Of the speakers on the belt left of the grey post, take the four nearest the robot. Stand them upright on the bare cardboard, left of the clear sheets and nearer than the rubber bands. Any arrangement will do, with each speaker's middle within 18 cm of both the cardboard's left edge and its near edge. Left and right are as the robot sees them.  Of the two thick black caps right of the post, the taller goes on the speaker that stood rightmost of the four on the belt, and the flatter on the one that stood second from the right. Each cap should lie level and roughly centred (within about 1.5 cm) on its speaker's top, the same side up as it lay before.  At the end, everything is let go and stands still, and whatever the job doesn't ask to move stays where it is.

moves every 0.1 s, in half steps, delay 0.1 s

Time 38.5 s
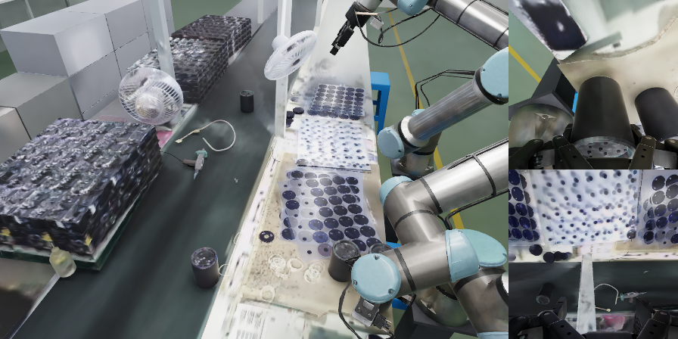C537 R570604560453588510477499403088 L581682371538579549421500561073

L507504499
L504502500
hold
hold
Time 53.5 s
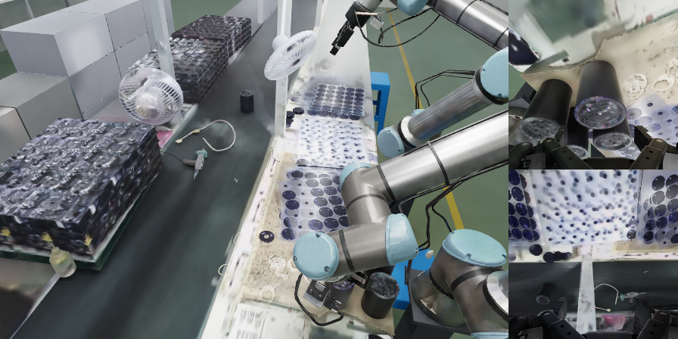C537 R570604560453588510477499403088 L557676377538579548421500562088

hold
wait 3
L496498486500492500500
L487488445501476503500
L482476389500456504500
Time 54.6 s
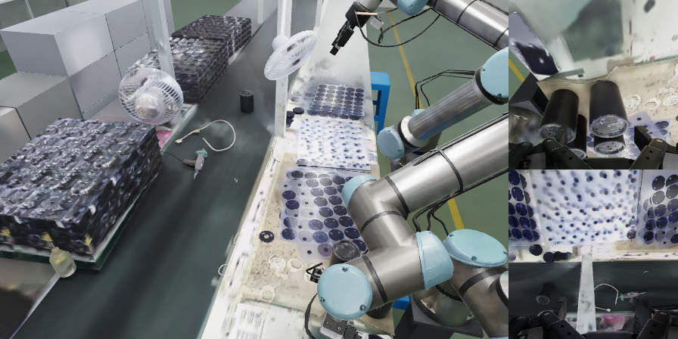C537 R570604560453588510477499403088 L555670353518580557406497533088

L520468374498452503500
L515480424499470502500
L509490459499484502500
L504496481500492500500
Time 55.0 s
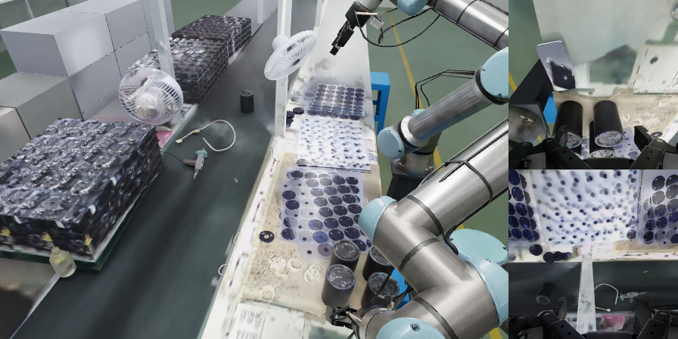C537 R570604560453588510477499403088 L557667341508581559402496518088

L502498492
hold
hold
hold
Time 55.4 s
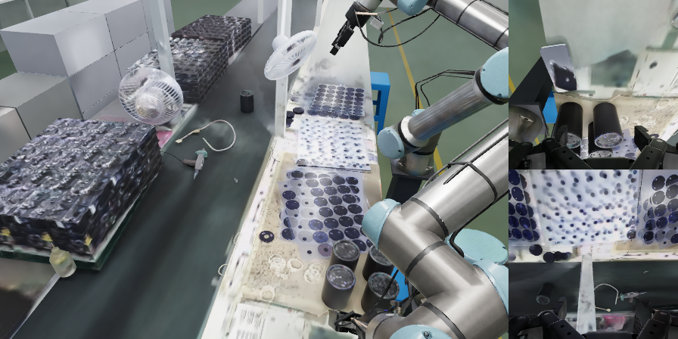C537 R570604560453588510477499403088 L557667340507581559401496517088

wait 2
R497502505501498498500
R490510522503492495500
R481524547508484491500
R468542578511474485500
R454564607513462480500
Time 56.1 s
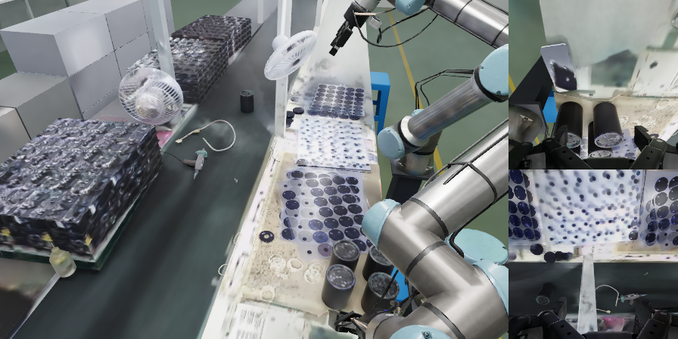C537 R568606563455589510481501402088 L557667340507581559401496517088

R441590634516452475500
R431616656519440470500
R422646672520432465500
R418674679519424462500
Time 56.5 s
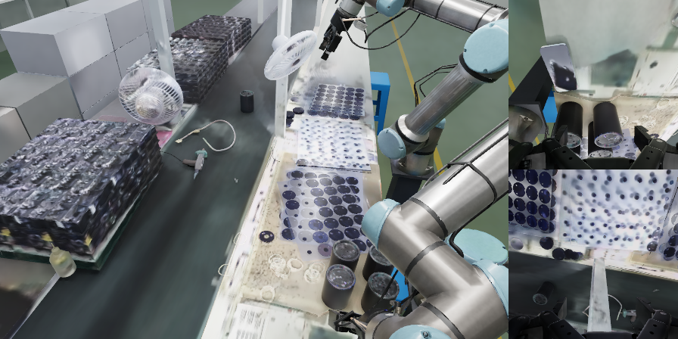C537 R560620582465593507506510401088 L557667340507581559401496517088

R436642638514440471500
R437662637512436470500
R439684633512432470500
R437716637511424467500
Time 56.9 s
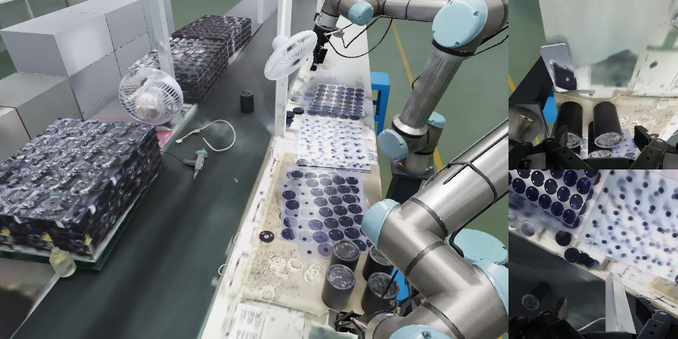C537 R553636598474597505531513406088 L557667340507581559401496517088

R451676608508438473500
R455692601506436473500
R460702592504436472500
R463716587502434471500
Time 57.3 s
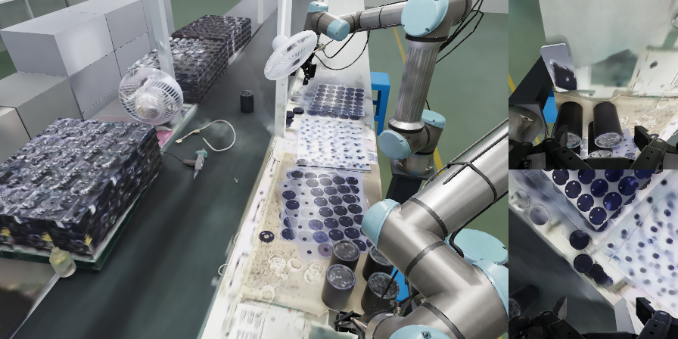C537 R547660612485599502557510418088 L557667340507581559401496517088

R469720576501434473500
R475706561500438475500
R483674548500448479500
R489632533499462486500
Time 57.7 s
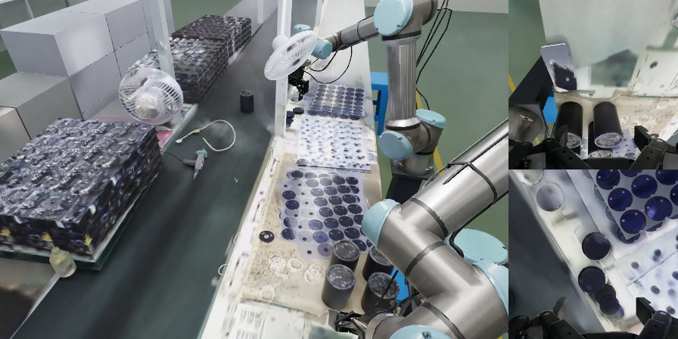C537 R543688621497600500579503438088 L557667340507581559401496517088

R494586519499474490500
R496550511498486495500
R497526505499492497500
R496512503
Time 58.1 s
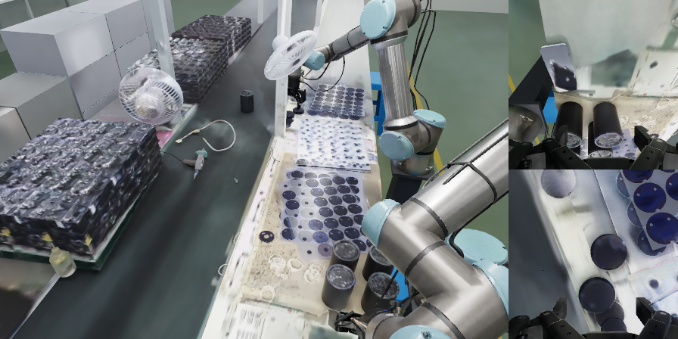C537 R543695623500600500583500445088 L557667340507581559401496517088

R497506501
hold
hold
hold
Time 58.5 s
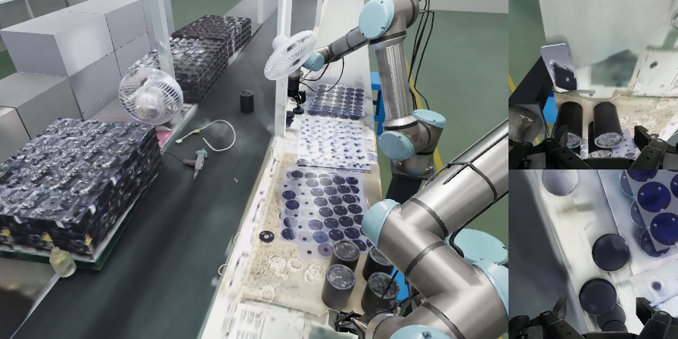C537 R542696623500600500584500446088 L557667340507581559401496517088

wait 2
R500510500500500500489
R498522499500500500489
R498534499500500500489
R498542499
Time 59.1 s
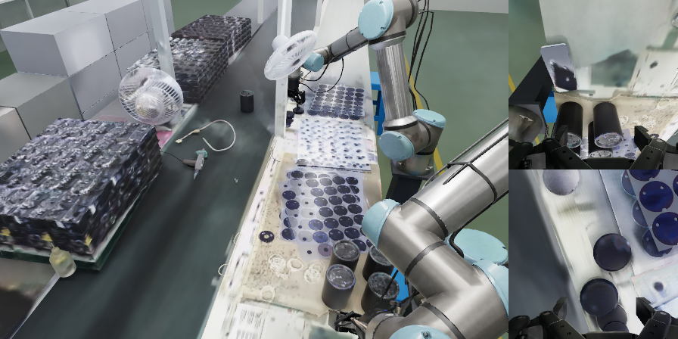C537 R542698623500600500584500446077 L557667340507581559401496517088

R498540499
R499536497
R499534497
R501526498
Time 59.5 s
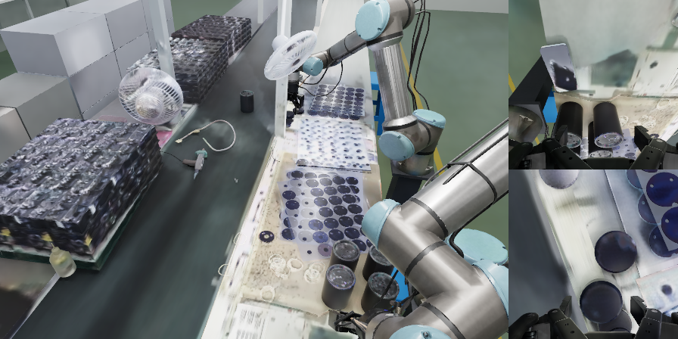C537 R541702623500600500584500446077 L557667340507581559401496517088

R501520498
R501512498500500500468
R501508498500500500468
R501506498500500500468
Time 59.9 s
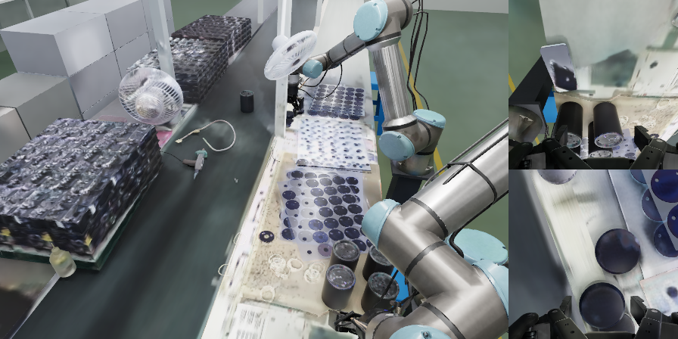C537 R541704623500600500584500446077 L557667340507581559401496517088

R504504497
R503490499500502500484
R504478497500502500490
R504466497500502500490
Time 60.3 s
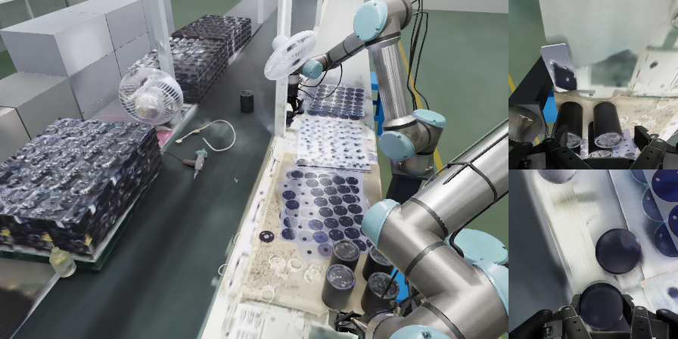C537 R541704623500600500584500446056 L557667340507581559401496517088

R501454498500500500490
R500448500
R499448502
R499458502
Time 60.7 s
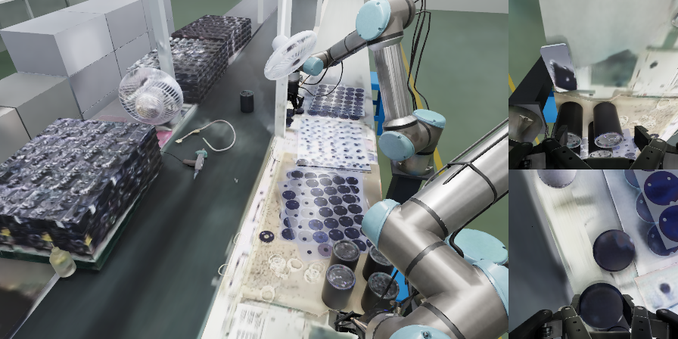C537 R542699623500600500584500446056 L557667340507581559401496517088

R499470502
R499480502
R499488502
R499492502
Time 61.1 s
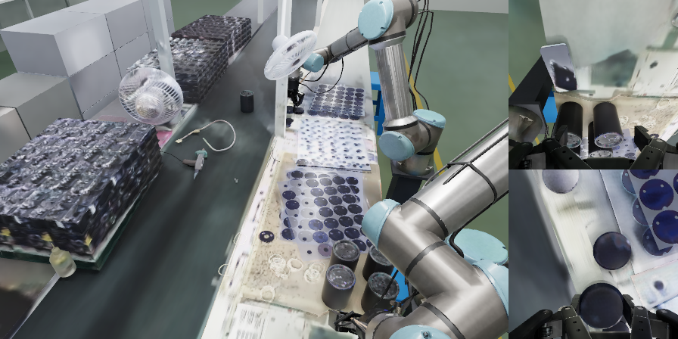C537 R542697623500600500584500446056 L557667340507581559401496517088

R499494502
R499496502
hold
hold
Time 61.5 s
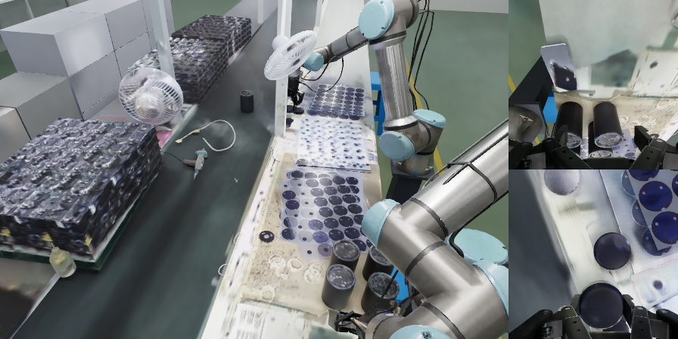C537 R542696623500600500584500446056 L557667340507581559401496517088

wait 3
R504496493
R510482474
R522462441
R537440401
R558420360500498500490
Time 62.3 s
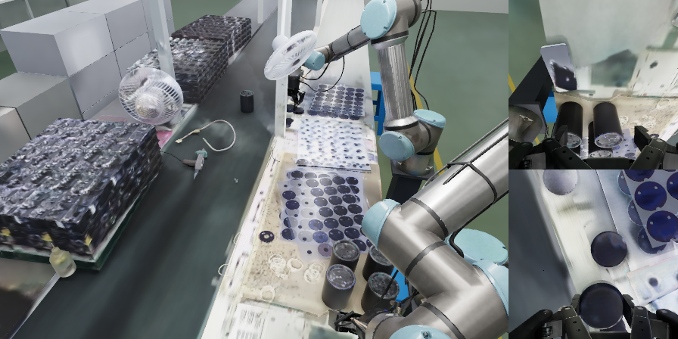C537 R544691617500600500584500446056 L557667340507581559401496517088

R576408323500496500490
R599404290
R582428328
R599436310498496499490
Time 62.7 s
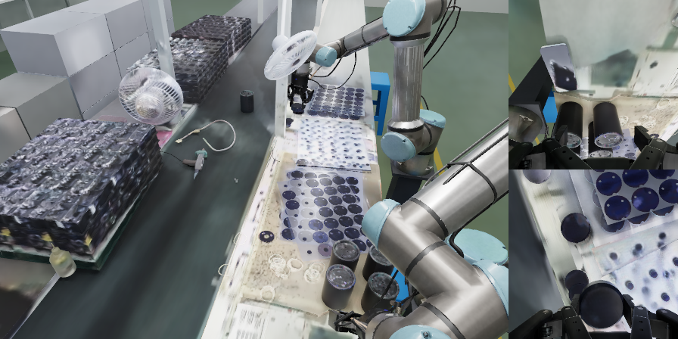C537 R552681598500600500585501447056 L557667340507581559401496517088

R617450295498494499490
R641462269498494499490
R616476313
R628494304
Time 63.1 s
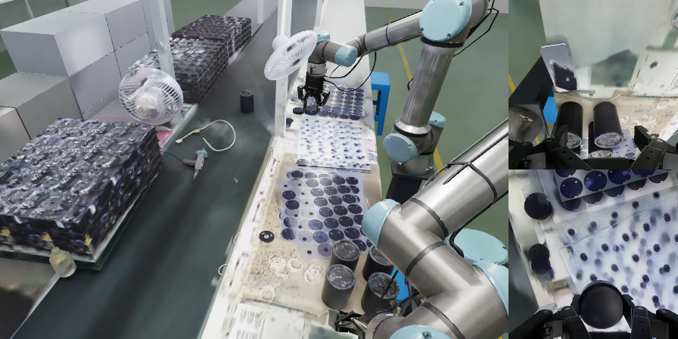C537 R566675574500600500586500449056 L557667340507581559401496517088

R638514302500496500490
R652534294500494500490
R622534339
R624548345
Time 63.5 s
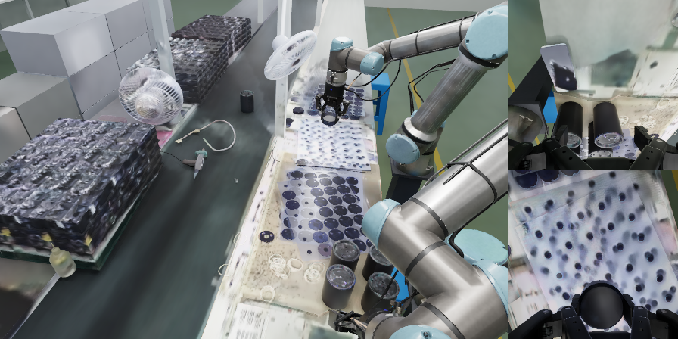C537 R584676549500600500587500451056 L557667340507581559401496517088

R620562356
R620572363500496500490
R612578374
R594572397
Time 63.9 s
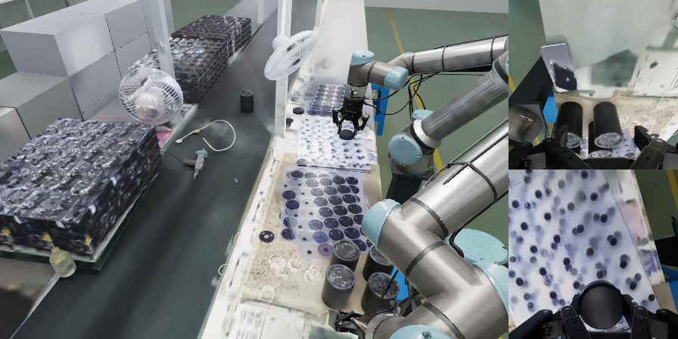C537 R597684532499600500588501452056 L557667340507581559401496517088

R570558424
R545540452
R526526473
R515514485
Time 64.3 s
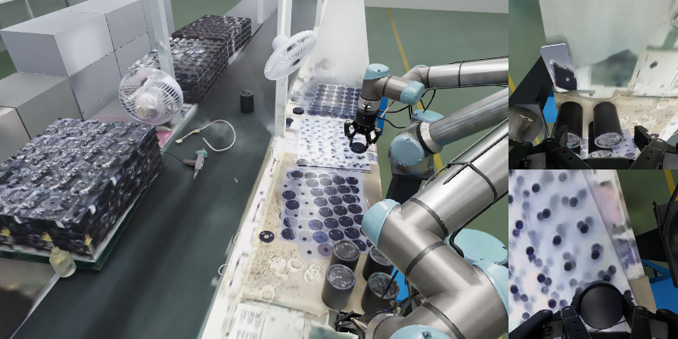C537 R604689525499600500588501452056 L557667340507581559401496517088

R508508493
R505504496
R504504497
R503502499
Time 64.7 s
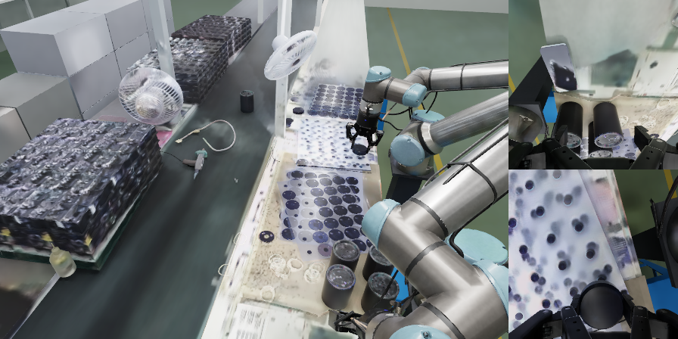C537 R605690525499600500588501452056 L557667340507581559401496517088

R501502498
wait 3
R496496500500496500490
R484484496500492500490
R466464490500484500490
R442440481500474500490
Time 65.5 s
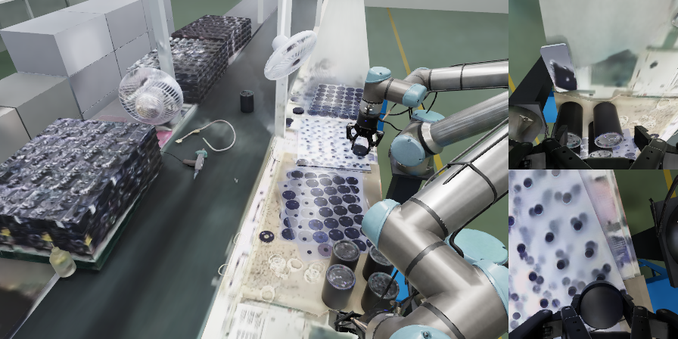C537 R603688524500600500589500455056 L557667340507581559401496517088

R416420467500464500490
R387404448500454500490
R360396422500444500490
R338392389500436500490
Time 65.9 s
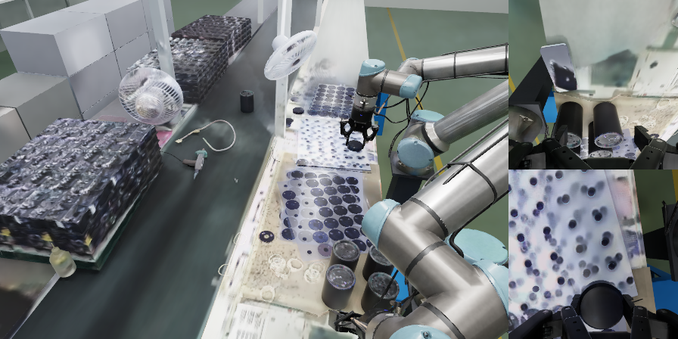C537 R591678519500600500596500472056 L557667340507581559401496517088

R319396348500430500490
R357424370500444500490
R353434333500442500490
R355446293500438500490
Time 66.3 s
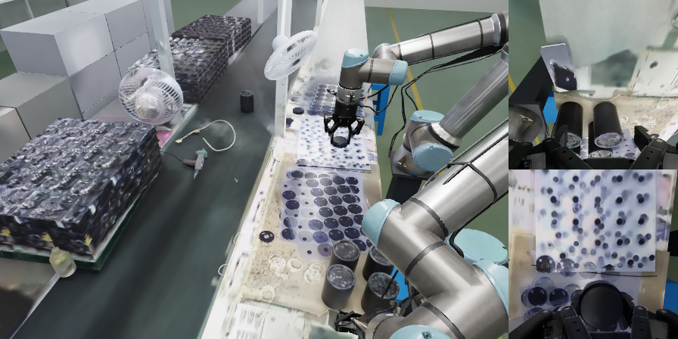C537 R574668505501600500600499495056 L557667340507581559401496517088

R386460326500450500490
R386468278499444502490
R400480233499440502490
R424488279499452502490
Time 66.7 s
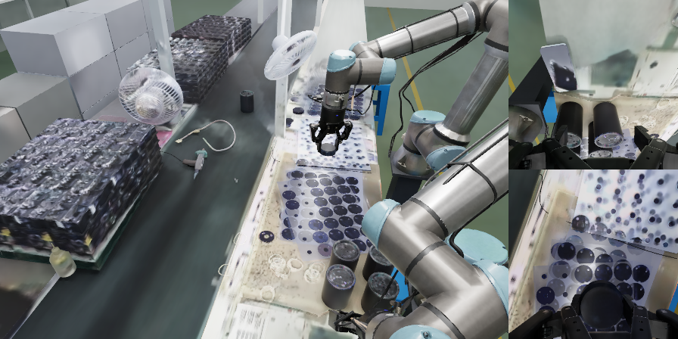C537 R558663477501600500598499521056 L557667340507581559401496517088

R440500235499446502490
R463502300500460500490
R479512259500454500490
R500524225500452500490
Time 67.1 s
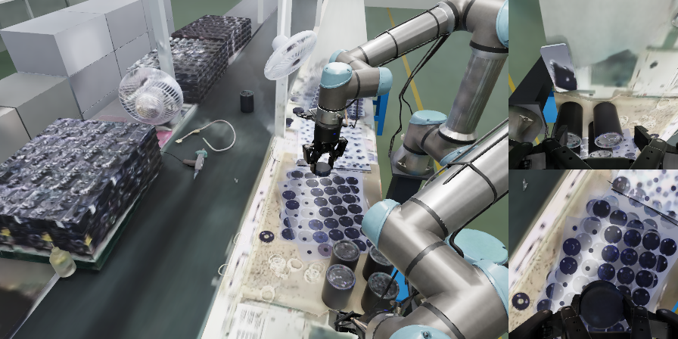C537 R553663452500600500593500538056 L557667340507581559401496517088

R507522275500460500490
R529532252500458500490
R546538253500458500490
R561542257499460502490
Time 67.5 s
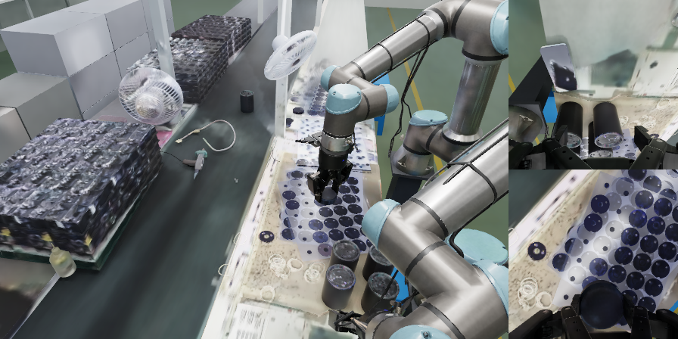C537 R554667423501600500584499554056 L557667340507581559401496517088

R565540282499464502490
R555532332499472502490
R539522389500482500490
R523512435500490500490
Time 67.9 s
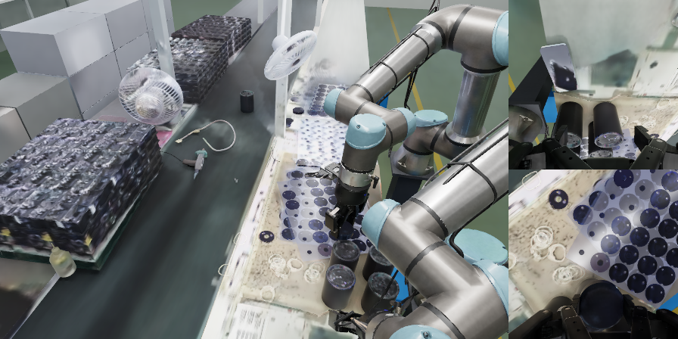C537 R561671397500600500576500566056 L557667340507581559401496517088

R512506466
R507502483
R502500492
R500500496
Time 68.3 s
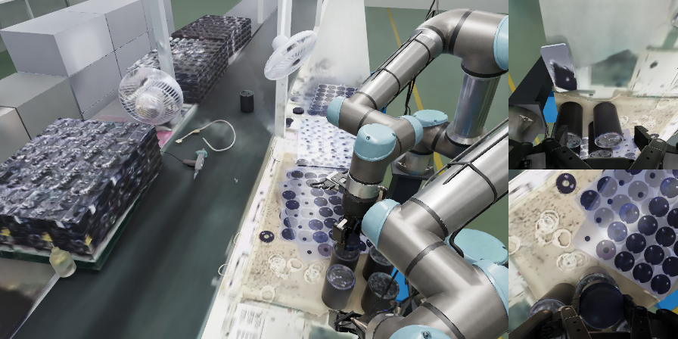C537 R563672394500600500575500567056 L557667340507581559401496517088

hold
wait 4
R499510502
R499520502
R499530502
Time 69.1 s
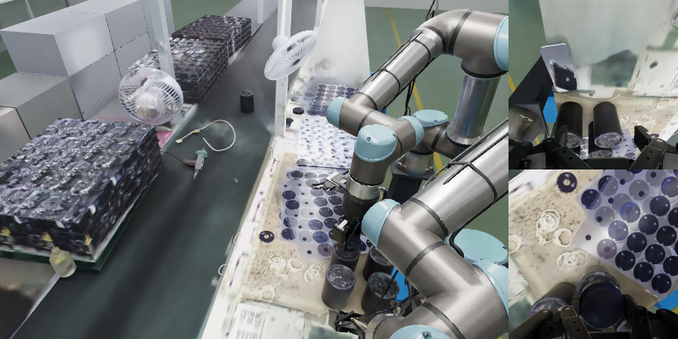C537 R563672394500600500575500567056 L557667340507581559401496517088

R499530502
R499528502
R499526502
R499520502500500500521
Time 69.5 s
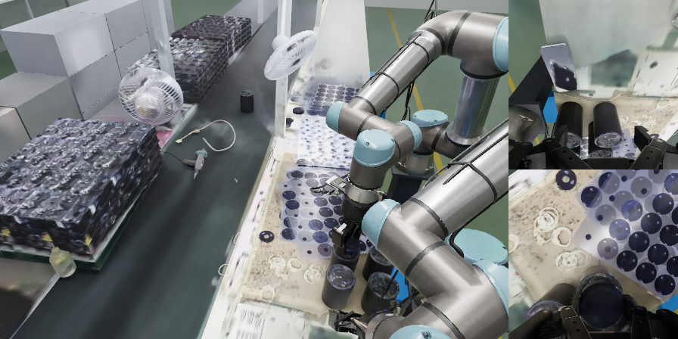C537 R563676394500600500575500567056 L557667340507581559401496517088

R499516502500500500521
R499512502500500500521
R499508502500500500521
R501492503500500500510
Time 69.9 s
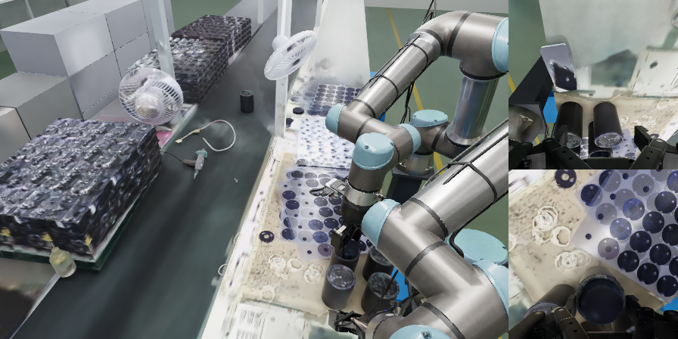C537 R562677394500600500575500567077 L557667340507581559401496517088

R501480503
R501466503
R500454500
R498448499
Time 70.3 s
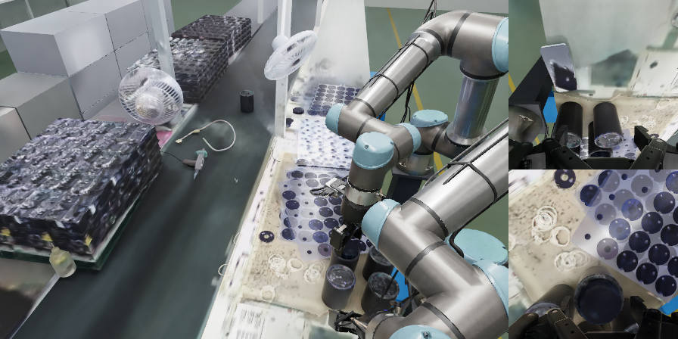C537 R563675394500600500574500567077 L557667340507581559401496517088

R498450499
R498462499
R500474500
R500484500
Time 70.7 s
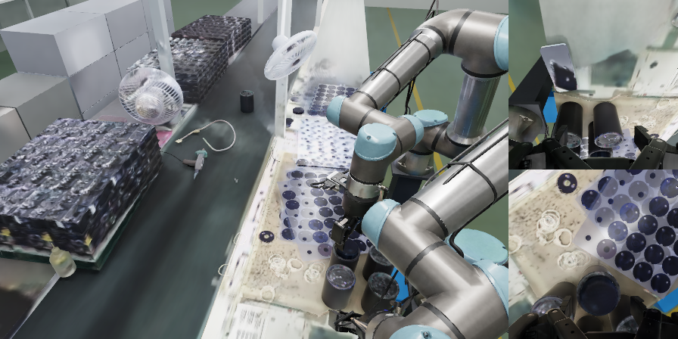C537 R563670394500600500574500567077 L557667340507581559401496517088

R500490500
R500492500
R500494500
R500494500
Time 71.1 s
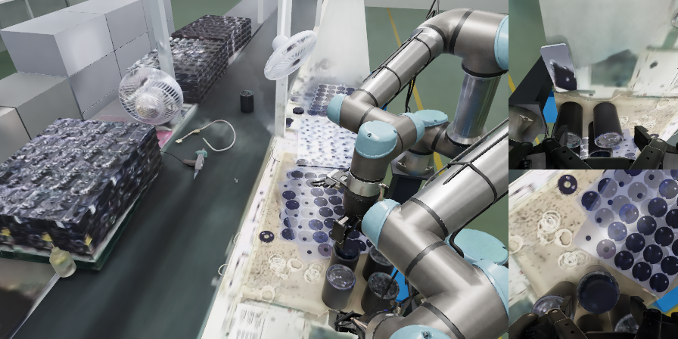C537 R563670394500600500574500567077 L557667340507581559401496517088

R500496500
hold
hold
hold
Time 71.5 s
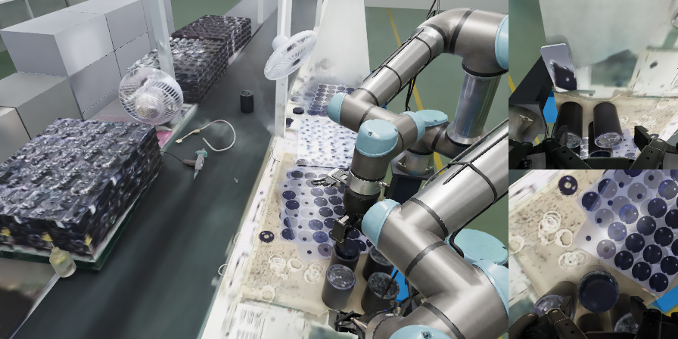C537 R563669394500600500575500567077 L557667340507581559401496517088

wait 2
R493500512500502500500
R478500543500512500500
R456500595500526500500
R435500656500542500500
R422502722500560500500
R419504780500576500500
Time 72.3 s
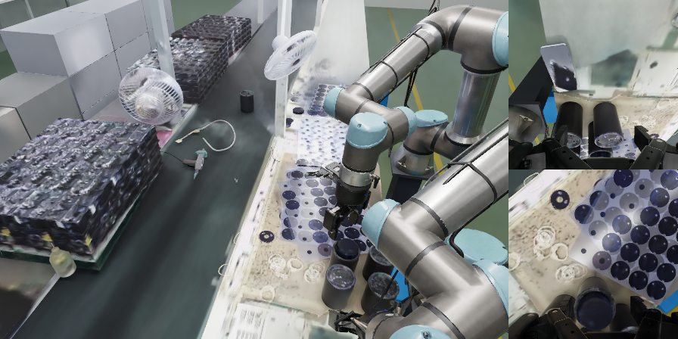C537 R557669407500600500582500557077 L557667340507581559401496517088

R441506733500564500500
R457512765500574500500
R480520794500584500500
R491518738500568500500
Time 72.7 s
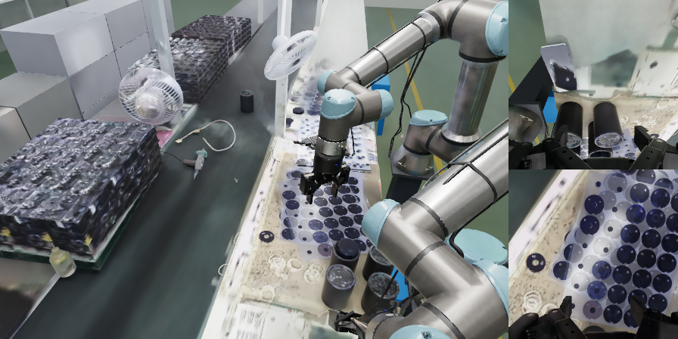C537 R549670443500600500597500526077 L557667340507581559401496517088

R514528769500580500500
R546538787500590500500
R546534730500574500500
R574544745500584500500
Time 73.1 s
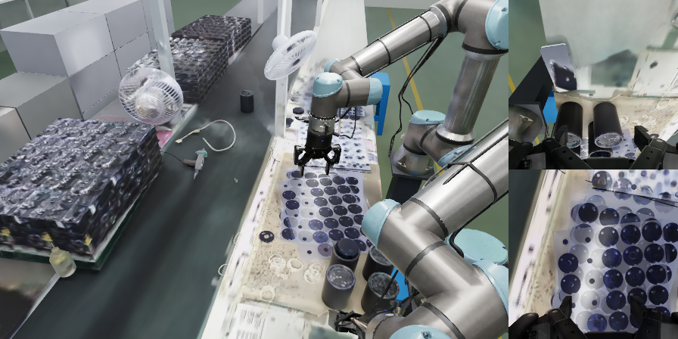C537 R551673475500600500600500492077 L557667340507581559401496517088

R601556742500590500500
R587548689501572498500
R610558688501580498500
R625566673501584498500
